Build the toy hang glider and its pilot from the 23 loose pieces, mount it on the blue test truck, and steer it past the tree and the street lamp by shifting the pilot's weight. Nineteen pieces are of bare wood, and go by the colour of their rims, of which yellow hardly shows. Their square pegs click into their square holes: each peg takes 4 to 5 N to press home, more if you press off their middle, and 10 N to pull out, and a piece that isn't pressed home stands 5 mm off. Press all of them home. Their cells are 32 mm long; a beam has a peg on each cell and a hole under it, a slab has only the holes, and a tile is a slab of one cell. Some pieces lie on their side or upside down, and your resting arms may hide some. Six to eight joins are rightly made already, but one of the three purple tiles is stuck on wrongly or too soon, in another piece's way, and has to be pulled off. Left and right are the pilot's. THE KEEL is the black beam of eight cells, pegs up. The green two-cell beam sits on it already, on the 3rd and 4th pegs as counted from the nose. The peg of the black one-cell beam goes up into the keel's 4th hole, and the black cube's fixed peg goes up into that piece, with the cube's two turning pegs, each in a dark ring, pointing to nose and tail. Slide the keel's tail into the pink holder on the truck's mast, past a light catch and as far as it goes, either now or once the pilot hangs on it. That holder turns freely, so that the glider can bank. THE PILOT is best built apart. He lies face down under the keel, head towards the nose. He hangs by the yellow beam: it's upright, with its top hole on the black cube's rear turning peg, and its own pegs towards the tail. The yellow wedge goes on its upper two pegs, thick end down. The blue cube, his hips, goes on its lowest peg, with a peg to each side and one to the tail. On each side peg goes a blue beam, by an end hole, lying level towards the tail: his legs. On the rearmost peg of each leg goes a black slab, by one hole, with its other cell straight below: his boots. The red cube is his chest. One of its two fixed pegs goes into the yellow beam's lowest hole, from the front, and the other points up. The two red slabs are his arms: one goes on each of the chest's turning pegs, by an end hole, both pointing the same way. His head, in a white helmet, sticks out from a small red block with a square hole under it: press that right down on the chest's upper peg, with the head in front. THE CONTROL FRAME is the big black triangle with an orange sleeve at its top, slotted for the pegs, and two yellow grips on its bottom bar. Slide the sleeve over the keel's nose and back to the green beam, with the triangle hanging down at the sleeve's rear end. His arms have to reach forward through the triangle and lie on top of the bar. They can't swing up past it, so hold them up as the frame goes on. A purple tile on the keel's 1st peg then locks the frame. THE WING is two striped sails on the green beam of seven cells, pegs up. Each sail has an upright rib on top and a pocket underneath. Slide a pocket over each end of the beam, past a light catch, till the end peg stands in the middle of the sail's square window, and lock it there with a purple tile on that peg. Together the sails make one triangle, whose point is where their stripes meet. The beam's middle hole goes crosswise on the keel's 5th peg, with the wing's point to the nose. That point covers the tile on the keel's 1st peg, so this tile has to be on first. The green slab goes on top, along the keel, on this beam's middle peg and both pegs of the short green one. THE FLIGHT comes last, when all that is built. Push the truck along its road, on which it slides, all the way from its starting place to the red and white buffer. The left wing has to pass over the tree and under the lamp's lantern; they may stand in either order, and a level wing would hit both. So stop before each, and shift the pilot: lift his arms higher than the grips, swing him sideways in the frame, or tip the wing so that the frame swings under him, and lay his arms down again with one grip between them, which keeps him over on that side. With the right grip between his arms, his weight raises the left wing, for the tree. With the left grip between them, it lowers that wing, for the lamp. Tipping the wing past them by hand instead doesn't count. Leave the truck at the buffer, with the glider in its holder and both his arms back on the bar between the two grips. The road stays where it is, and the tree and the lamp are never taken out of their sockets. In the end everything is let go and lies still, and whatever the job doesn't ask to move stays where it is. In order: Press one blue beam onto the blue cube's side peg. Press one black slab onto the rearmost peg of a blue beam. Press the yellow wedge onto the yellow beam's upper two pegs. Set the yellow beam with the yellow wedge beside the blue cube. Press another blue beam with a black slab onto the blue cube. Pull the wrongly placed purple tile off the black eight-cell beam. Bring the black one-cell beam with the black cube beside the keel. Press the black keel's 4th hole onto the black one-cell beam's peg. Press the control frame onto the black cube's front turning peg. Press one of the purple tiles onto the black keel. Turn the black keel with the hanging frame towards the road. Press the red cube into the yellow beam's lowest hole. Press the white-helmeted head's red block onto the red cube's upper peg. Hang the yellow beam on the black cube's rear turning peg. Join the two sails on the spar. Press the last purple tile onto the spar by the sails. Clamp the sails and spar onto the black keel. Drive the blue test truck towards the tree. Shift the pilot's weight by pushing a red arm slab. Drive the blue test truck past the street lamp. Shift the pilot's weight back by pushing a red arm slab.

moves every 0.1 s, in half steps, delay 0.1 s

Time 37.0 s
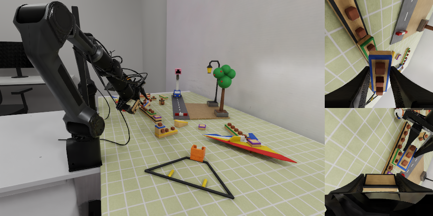C517 R466558445524574563540433563063 L477561476573562472567427514031

R511414553576508494490 L540432454497514444490
R514416547568508494490 L532438456502514452490
R512420543562508493490 L528444459502512458490
R518434535550506493490 L519458475501506472490
